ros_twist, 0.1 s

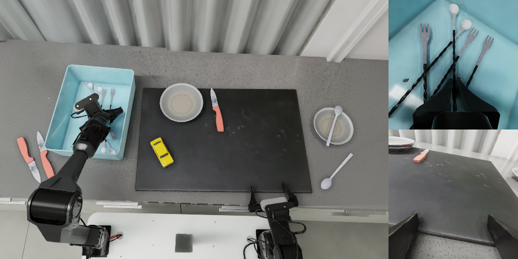R 165 -273 23, 93 9 -37, 14 -98 11, 100. L 407 309 18, 57 20 -79, 49 -86 14, 4. Camera 0 -1 921, 38 -2 -93, 3 -100 3

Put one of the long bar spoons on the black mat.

right_twist: {linear: {x: 0.000, y: 0.000, z: 0.000}, angular: {x: 0.00, y: 0.00, z: 0.00}}
right_gripper: {position: 0.100}
left_twist: {linear: {x: 0.015, y: 0.005, z: 0.127}, angular: {x: -0.05, y: -0.27, z: 0.03}}
left_gripper: {position: 0.000}
